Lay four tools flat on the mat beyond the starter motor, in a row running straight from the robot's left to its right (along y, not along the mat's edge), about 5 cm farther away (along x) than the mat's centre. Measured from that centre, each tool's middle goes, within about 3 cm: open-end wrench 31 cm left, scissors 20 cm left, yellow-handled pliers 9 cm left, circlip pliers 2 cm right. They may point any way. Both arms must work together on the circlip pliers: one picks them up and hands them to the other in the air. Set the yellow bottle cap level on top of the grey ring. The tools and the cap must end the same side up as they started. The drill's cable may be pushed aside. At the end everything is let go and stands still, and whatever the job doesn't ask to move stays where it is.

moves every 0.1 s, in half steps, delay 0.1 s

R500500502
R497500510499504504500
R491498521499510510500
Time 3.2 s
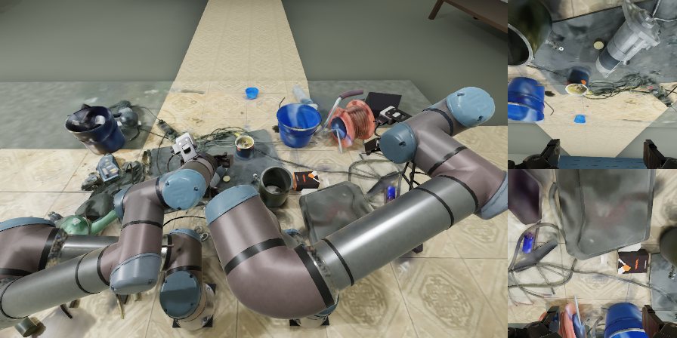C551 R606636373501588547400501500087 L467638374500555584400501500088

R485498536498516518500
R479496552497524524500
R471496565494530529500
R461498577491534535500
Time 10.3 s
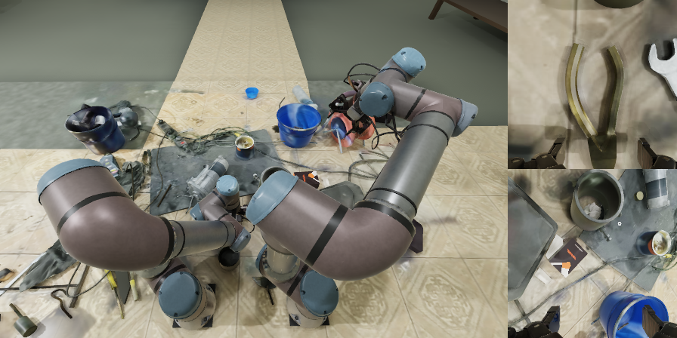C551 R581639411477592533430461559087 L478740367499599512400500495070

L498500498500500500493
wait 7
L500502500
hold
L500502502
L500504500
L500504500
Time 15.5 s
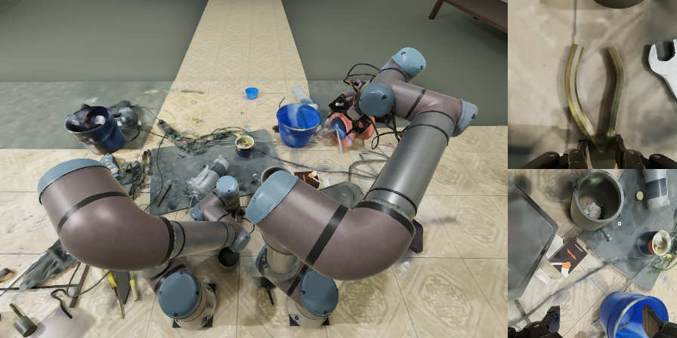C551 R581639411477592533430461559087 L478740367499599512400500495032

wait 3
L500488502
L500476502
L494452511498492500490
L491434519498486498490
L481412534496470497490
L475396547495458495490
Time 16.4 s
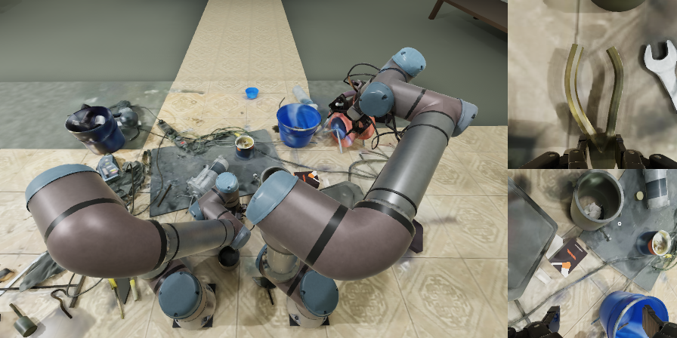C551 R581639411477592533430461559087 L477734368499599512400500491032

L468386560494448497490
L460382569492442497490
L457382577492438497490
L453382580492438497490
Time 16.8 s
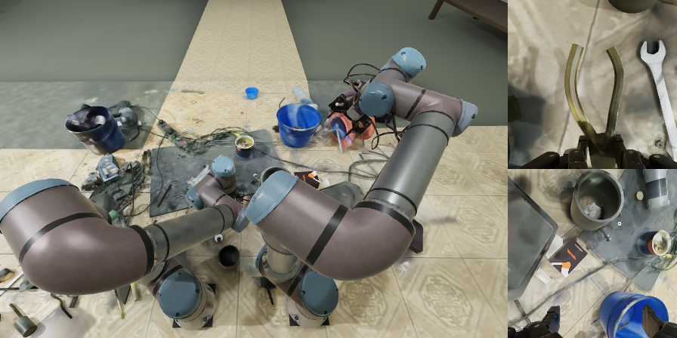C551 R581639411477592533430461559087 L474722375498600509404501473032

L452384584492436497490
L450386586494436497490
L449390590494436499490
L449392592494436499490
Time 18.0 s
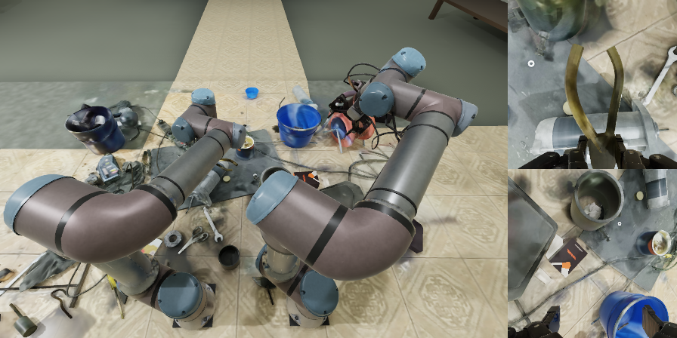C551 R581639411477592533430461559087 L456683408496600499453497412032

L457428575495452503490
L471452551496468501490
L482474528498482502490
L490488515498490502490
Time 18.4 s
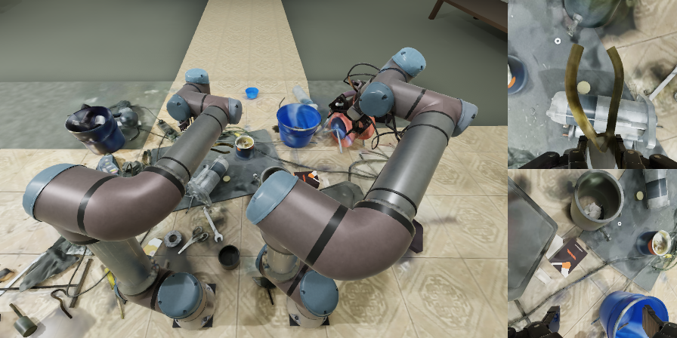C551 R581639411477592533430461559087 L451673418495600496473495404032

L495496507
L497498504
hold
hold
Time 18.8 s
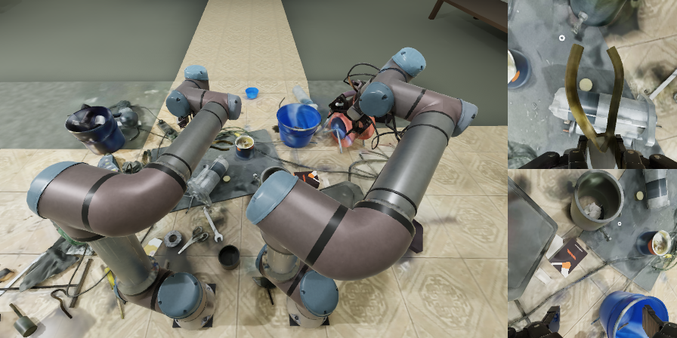C551 R581639411477592533430461559087 L450672419495600495476494403032

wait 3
L499508504502498500490
L493526519502486500490
L482552540502468502490
L469586564501448504490
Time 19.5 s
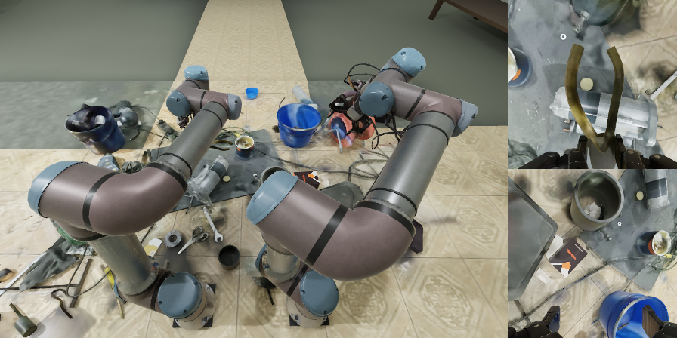C551 R581639411477592533430461559087 L450674420494600495479494402032

L456618587501430506490
L442646601503414508490
L431670610503402508490
L421688608505394511490
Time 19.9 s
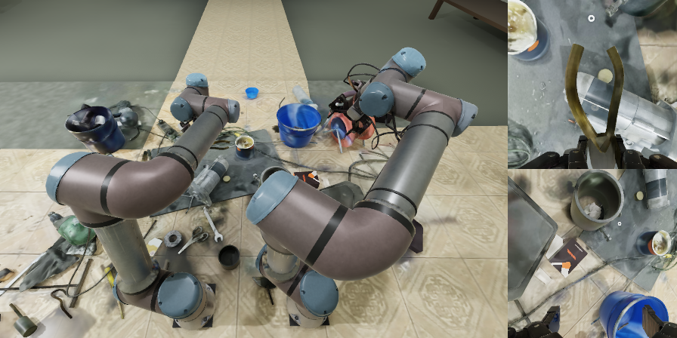C551 R581639411477592533430461559087 L444689431493600494509494401032

L414696601505394511490
L413694589505396511490
L417680575505406509490
L427656559503420508490
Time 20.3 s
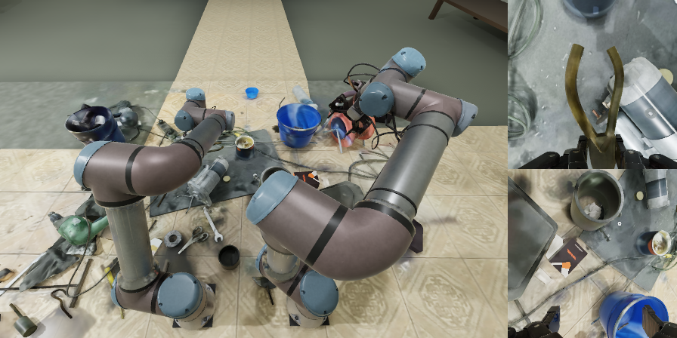C551 R581639411477592533430461559087 L435709441492599492546497411032

L444618541503440506490
L462578525501462504490
L478546515502478502490
L489524509500488500490
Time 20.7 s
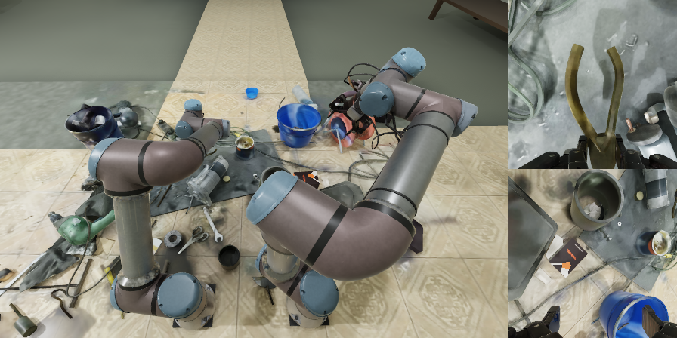C551 R581639411477592533430461559087 L428725447491599491569500427032

L495510505
L497504504
hold
hold
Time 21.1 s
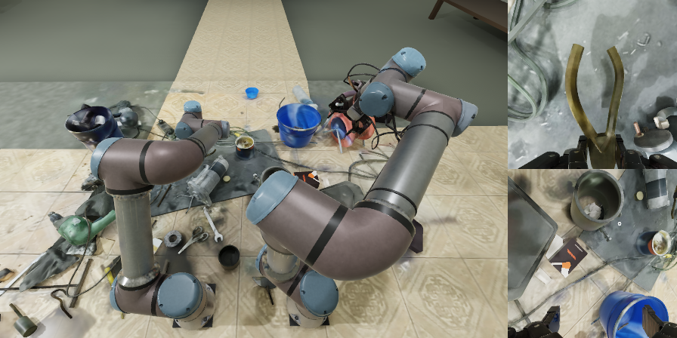C551 R581639411477592533430461559087 L427727448491599491571500430032

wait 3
L494510503
L489518507
L485524508
L484530512502498500490
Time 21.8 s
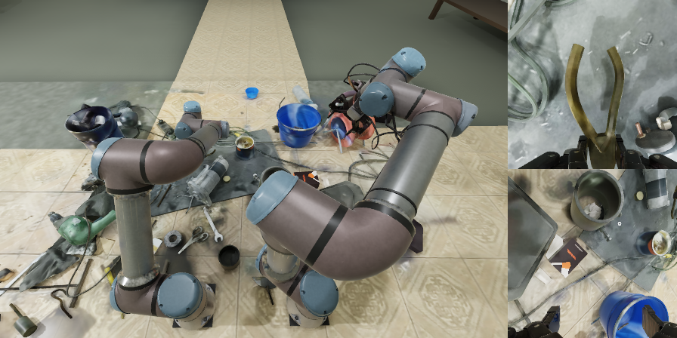C551 R581639411477592533430461559087 L426728448492599490572499430032

L484536512
L486534510
L489534509
L491532507
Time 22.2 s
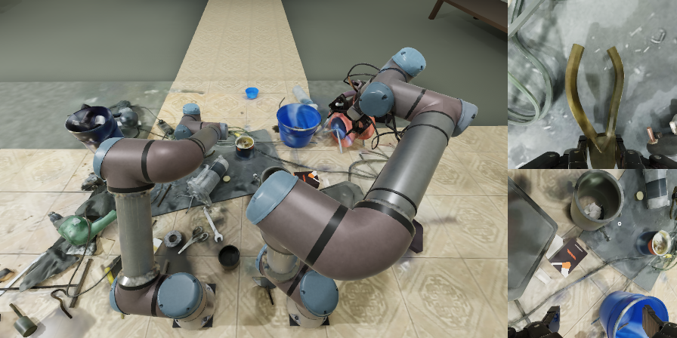C551 R581639411477592533430461559087 L425731449492599491572500431032

L494530503
L494526501
L496522499
L496516499
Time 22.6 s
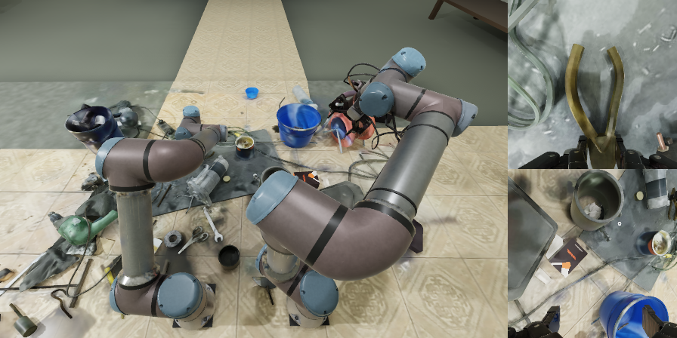C551 R581639411477592533430461559087 L424735450492599491572500431032

L498512500500500500514
L498508498500500500514
L498506498500500500514
L500504498500500500514
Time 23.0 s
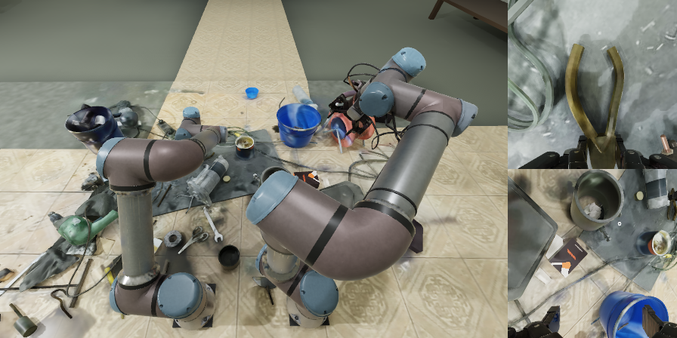C551 R581639411477592533430461559087 L424736450492599491573500431032

L500502498500500500514
hold
hold
hold
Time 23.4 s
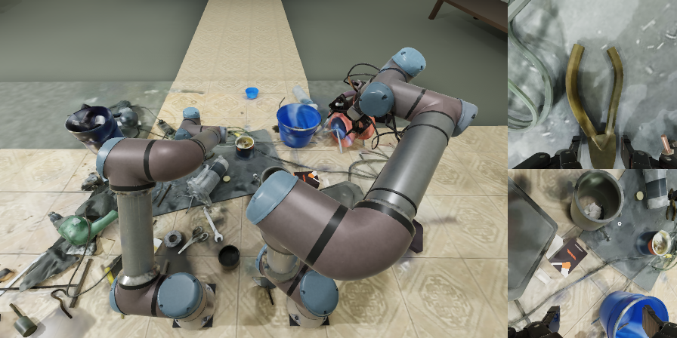C551 R581639411477592533430461559087 L424737450492599491573500431045

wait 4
L500488500
L502476500
L499446492500500502500
L498420484499498504500
L489388460499496506510
L482364437497496508510
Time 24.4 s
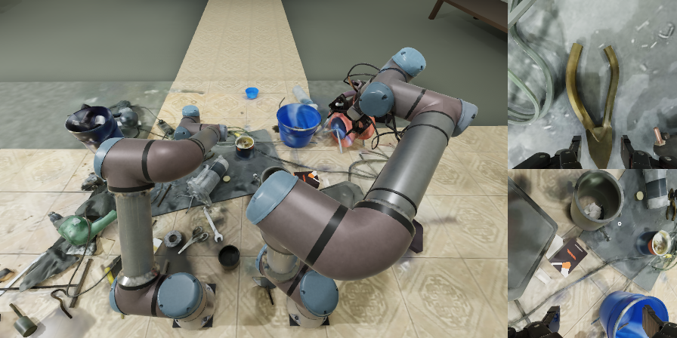C551 R581639411477592533430461559087 L423730448491599491573500431045

L475350414497494510516
L480382425497496508516
L475382416497494508511
L473382405497494508513
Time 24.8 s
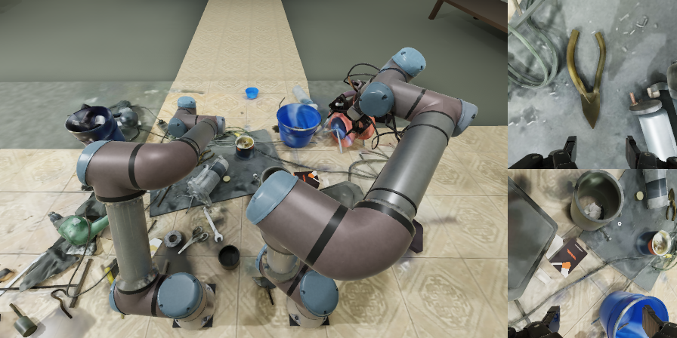C551 R581639411477592533430461559087 L421716440488599489574502433057

L466372390497494510510
L462364378496492512514
L469396401497494510513
L466394396499494510509
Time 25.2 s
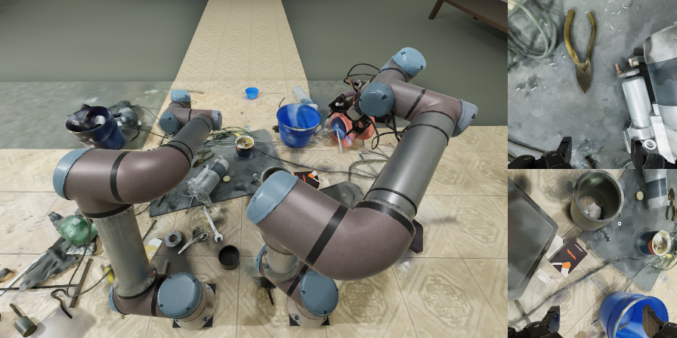C551 R581639411477592533430461559087 L418701428485598488576503435067

L464394390499494510513
L460384378499494510509
L456376367497492510513
L466404394497494508514
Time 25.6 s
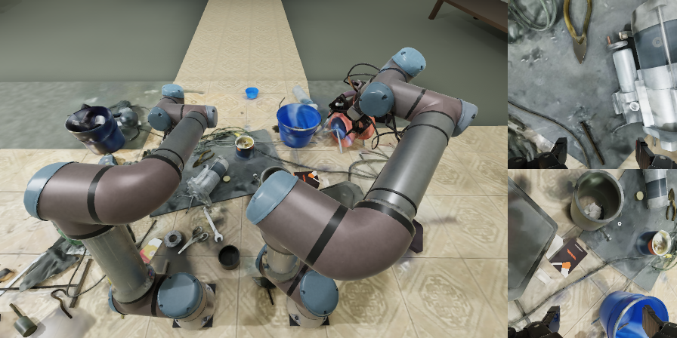C551 R581639411477592533430461559087 L414688415481597487577506437077

L464402390497494508510
L474430422497496506507
L481452445
L488472468
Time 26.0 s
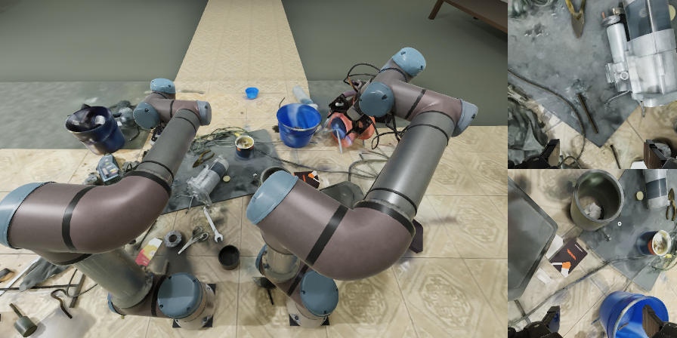C551 R581639411477592533430461559087 L409676402479596485578508438088

L492486483
L495492491
L497496495
L498498498
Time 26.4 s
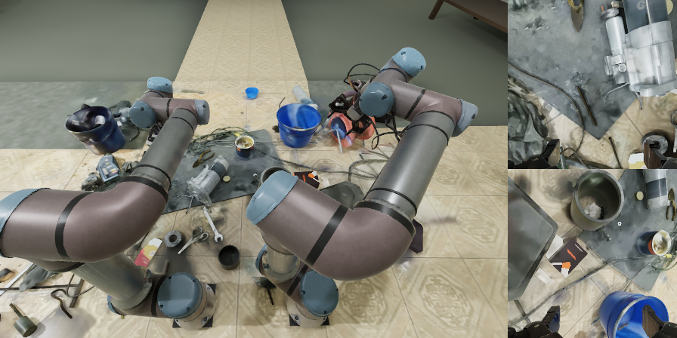C551 R581639411477592533430461559087 L409674400478596484579508439088

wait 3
L506508497
L524530483
L552564461498500498500
L582602434496500497500
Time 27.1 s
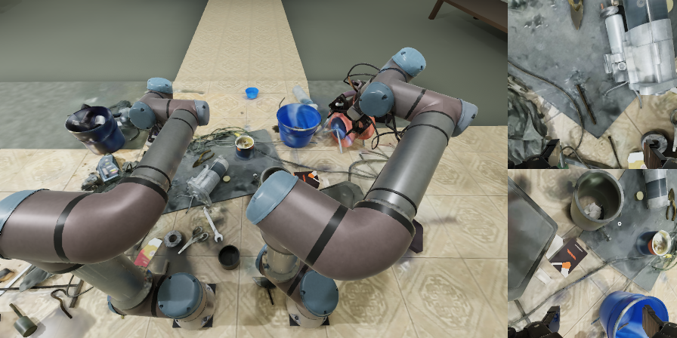C551 R581639411477592533430461559087 L409675399478596484579508439088

L604640401492500497500
L617670369490500497500
L592640389492500497500
L591652365490500497500
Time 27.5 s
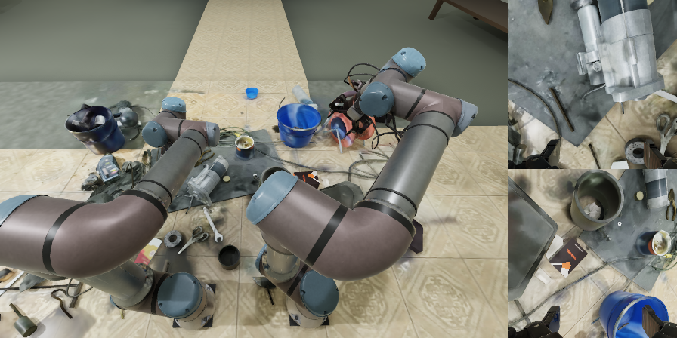C551 R581639411477592533430461559087 L420690389479596482579505439088

L584660344490500499500
L577672319490500499500
L556636352492500499500
L545632347492498501500
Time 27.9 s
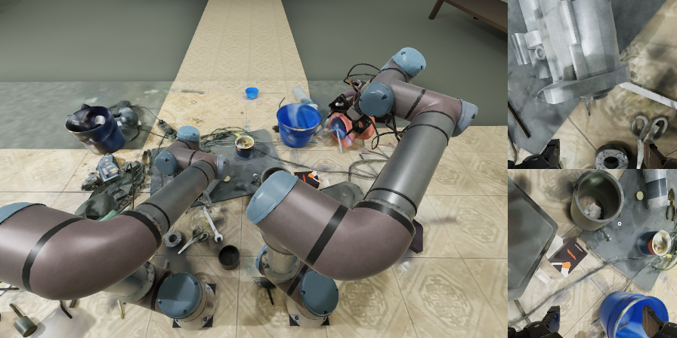C551 R581639411477592533430461559087 L432712368480595477579502439088

L530622351492498501500
L521612360492498501500
L514590385494500501500
L509560420
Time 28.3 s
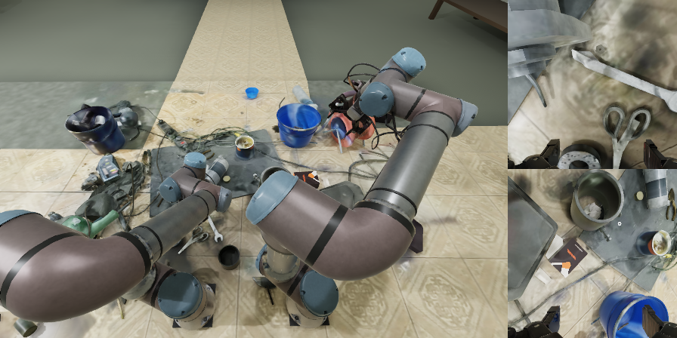C551 R581639411477592533430461559087 L435724353480594474579501439088

L504536452
L503518476
L503508490
L503504496
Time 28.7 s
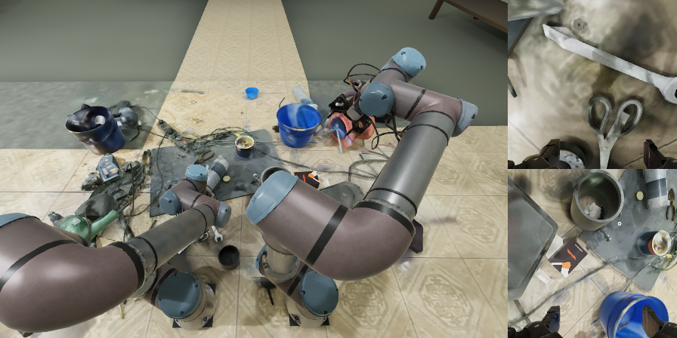C551 R581639411477592533430461559087 L436730345479594473579500439088

hold
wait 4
L510524501
L530572500
L539594497500498500500
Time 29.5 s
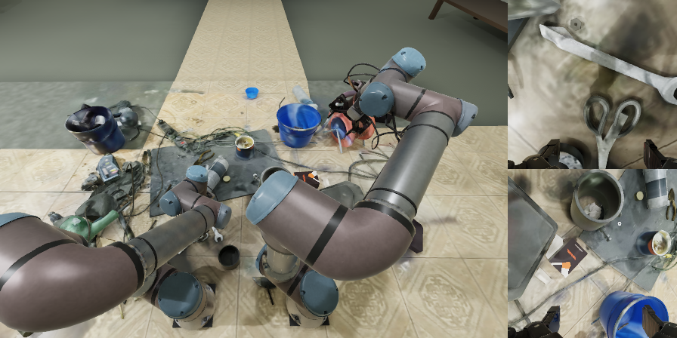C551 R581639411477592533430461559087 L436731345479594473579500439088

L533584496
L523558495
L513534496
L505516497
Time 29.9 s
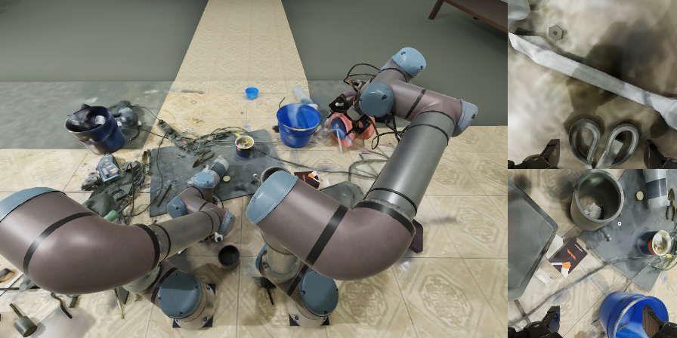C551 R581639411477592533430461559087 L441741345480594473580500440088

L502508498
hold
hold
hold
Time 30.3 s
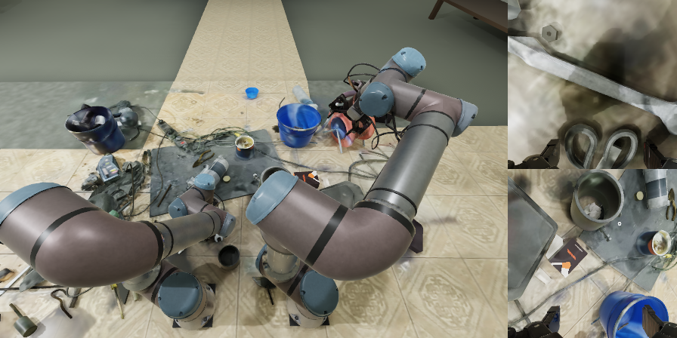C551 R581639411477592533430461559087 L441742345480594473580500440088

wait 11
L500502502
hold
L500504500
L500504500
L500504500
L498504498
L498504498
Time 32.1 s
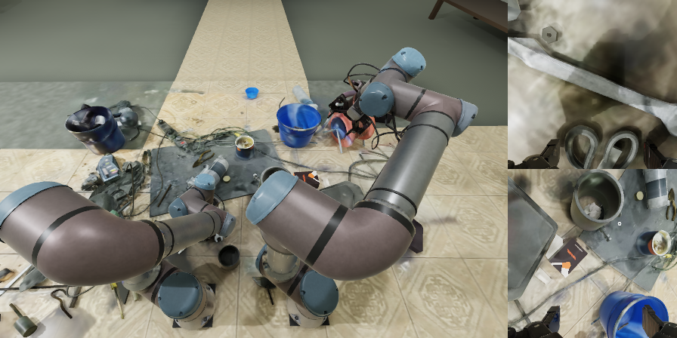C551 R581639411477592533430461559087 L441742345480594473580500440088

L498506498
L498506498
L500504498
L500504498
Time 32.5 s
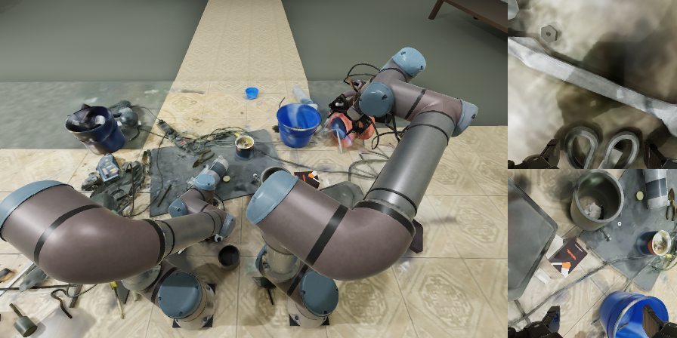C551 R581639411477592533430461559087 L441743345480594473580500440088

hold
L500504500
hold
L500500500
hold
L500498500
hold
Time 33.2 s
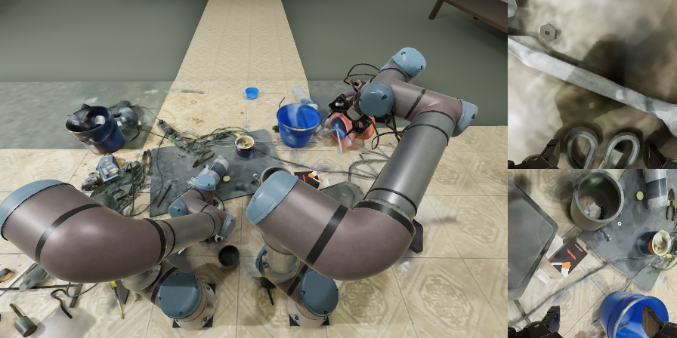C551 R581639411477592533430461559087 L441743345480594473580500440088

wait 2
L500496500
L502488502
L502486502
L502486502
L502490502
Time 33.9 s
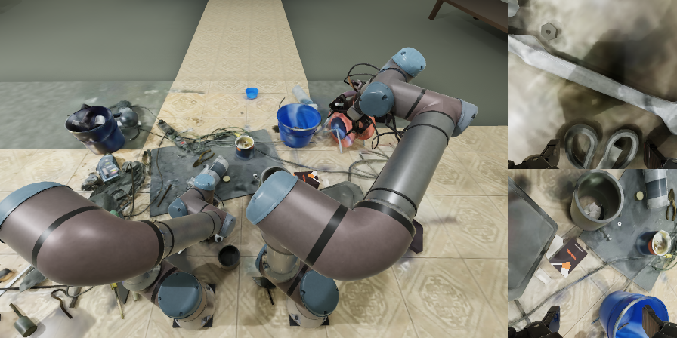C551 R581639411477592533430461559087 L441742345480594473580500440088

L500494502
hold
hold
hold
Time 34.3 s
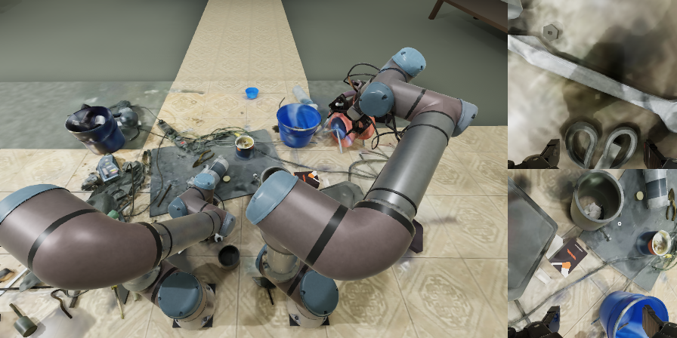C551 R581639411477592533430461559087 L441741345480594473580500440088

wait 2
L500502500500500500460
L500502500500500500460
L500502500500500500460
hold
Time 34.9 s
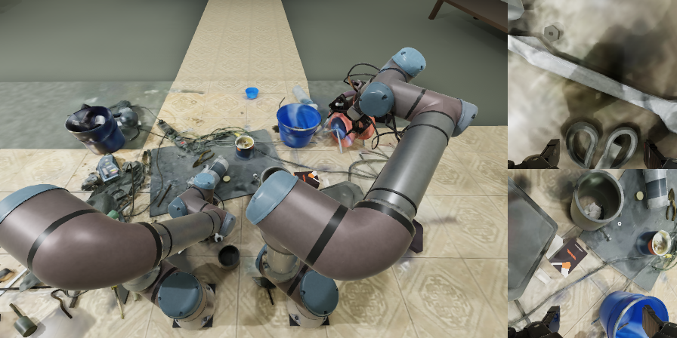C551 R581639411477592533430461559087 L441741345480594473580500440078

L500500498500500500460
L500496498500500500460
L500496498500500500460
L500496498500500502460
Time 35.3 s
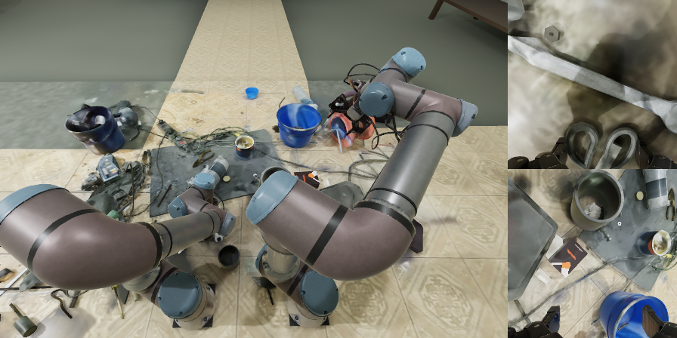C551 R581639411477592533430461559087 L441741345480594473580500440073

hold
hold
hold
hold
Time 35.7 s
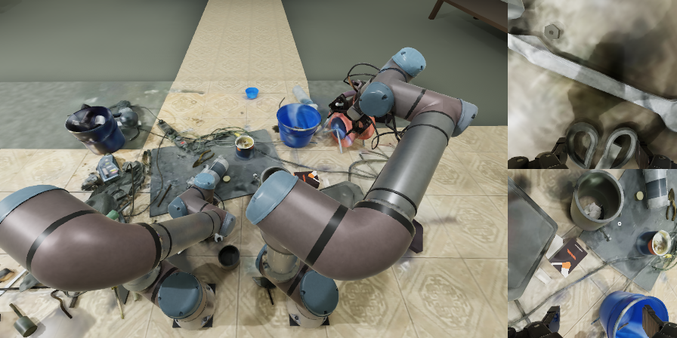C551 R581639411477592533430461559087 L441741345479594473580500440073

L500488500
L500476502
L493448507499504496490
L486424512497508494490
